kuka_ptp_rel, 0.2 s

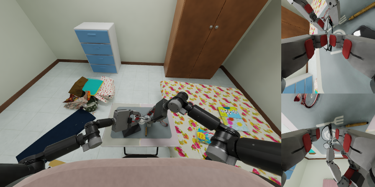R joints -63 104 -136 65 20 -70 -28, 465 -64 43, 14 40 -90, -95 30 -2, 61. L joints -93 -86 150 -83 1 30 52, 470 6 58, 44 -64 -63, -70 19 -69, 10. Torso joints 14. Base. Camera 78 2 829, 65 -1 -76, -1 -100 0

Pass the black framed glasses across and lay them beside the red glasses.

R: GRIP(55.5)
